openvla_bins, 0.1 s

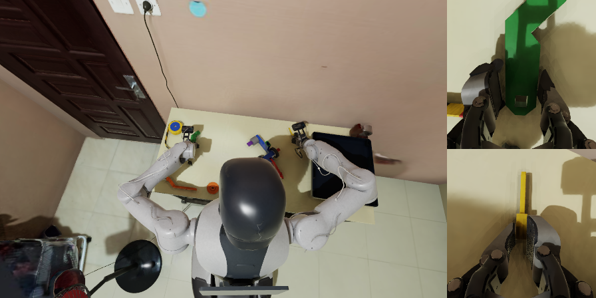R 448 -80 1310, -21 -37 91, 95 -29 11, 11. L -192 -29 1292, 2 -15 99, 100 3 -2, 37. Camera 1227, -1 -34 -94

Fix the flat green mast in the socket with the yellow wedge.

127 123 114 128 128 128 0 129 123 115 129 128 129 0
